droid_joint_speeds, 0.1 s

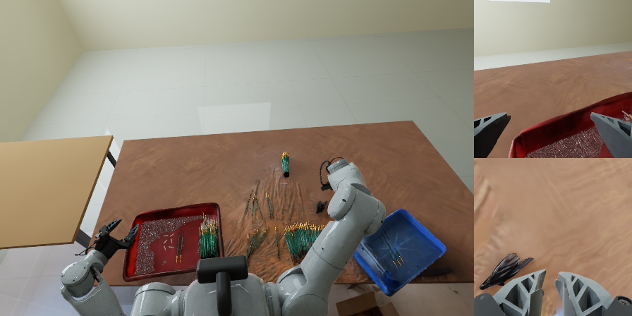R joints -128 57 74 -82 119 22 15, 487 -530 170, 37 -24 -90, 21 -92 34, 15. L joints 106 -70 -148 -118 -11 38 -73, 357 409 217, 89 -35 -28, -37 -93 -1, 79. Camera -120 -42 1152, 65 -3 -76, -8 -100 -3

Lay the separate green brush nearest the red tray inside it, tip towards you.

[-0.51, 0.20, 0.85, -0.02, 0.73, -0.30, -0.92, 0.80, 0.00, 0.00, 0.00, 0.00, 0.00, 0.00, 0.00, 0.00]
